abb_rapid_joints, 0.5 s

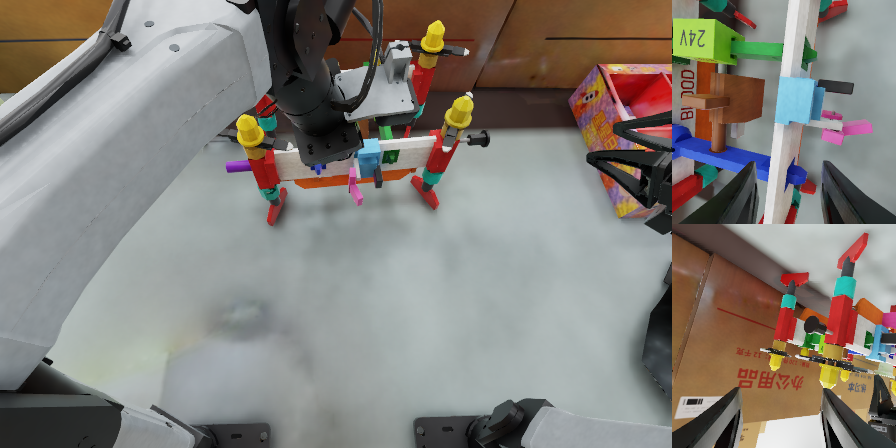R joints -46 91 79 -63 -57 95, 325 -329 238, 70 48 -52, -65 73 -21, 49. L joints -27 102 100 -63 5 51, 368 -6 210, 33 -26 -91, -94 -22 -27, 40. Camera 80 6 553, 43 -1 -90, -3 -100 0
T_ROB_R: MoveAbsJ [-45.6,90.7,79.4,-63.1,-57.1,94.6], vmax, fine, tool0;
T_ROB_R: g_MoveTo 49.1;
T_ROB_L: MoveAbsJ [-27.0,102.1,99.5,-63.3,4.6,51.2], vmax, fine, tool0;
T_ROB_L: g_MoveTo 40.4;

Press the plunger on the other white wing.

T_ROB_R: g_MoveTo 50.4;
T_ROB_L: MoveAbsJ [-22.2,115.4,120.0,-83.1,11.2,60.7], vmax, fine, tool0;
